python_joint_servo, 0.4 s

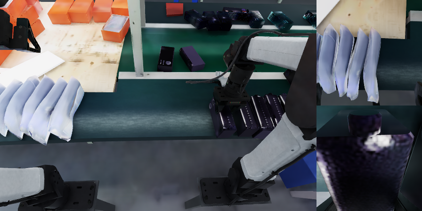R joints -4 98 66 -68 0 -3, 254 -277 64, -17 0 -99, 0 -100 0, 47. L joints 13 77 99 -84 5 10, 277 311 313, 48 2 -88, 3 -100 0, 98. Camera -64 -7 563, 57 -5 -82, -4 -100 3
right.servo_j([-0.064, 1.710, 1.148, -1.180, 0.005, -0.058])
right.gripper.move(0.047)
left.servo_j([0.230, 1.346, 1.730, -1.459, 0.092, 0.180])
left.gripper.move(0.098)

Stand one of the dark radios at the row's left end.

right.servo_j([-0.108, 1.718, 1.152, -1.167, 0.019, -0.097])
right.gripper.move(0.001)
